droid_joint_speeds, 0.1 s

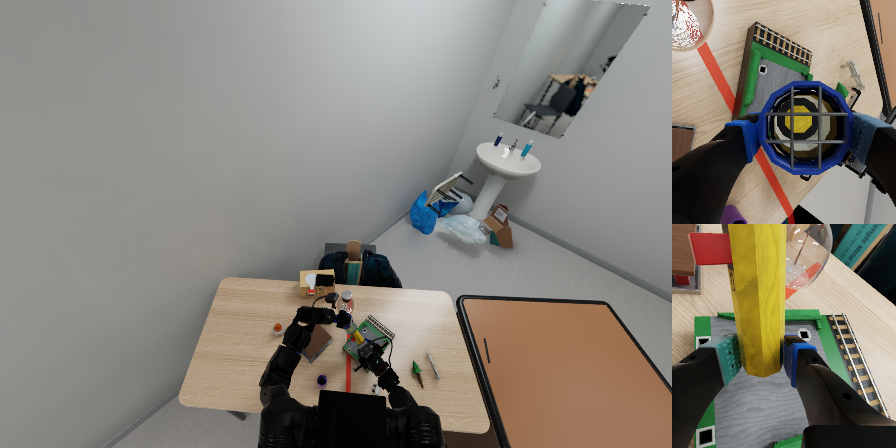R joints 2 22 -30 82 -4 4 5, 321 -72 92, 78 39 -49, 57 -77 30, 30. L joints -41 -22 28 78 -69 5 69, 361 8 213, 16 -70 -70, -38 -69 61, 61. Camera -75 47 1195, 70 1 -72, 4 -100 2

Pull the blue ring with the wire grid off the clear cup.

[-0.01, -0.01, -0.01, 0.06, 0.00, -0.01, -0.03, 1.00, 0.17, -0.38, -0.10, 0.36, -0.06, -0.17, 0.12, 0.78]
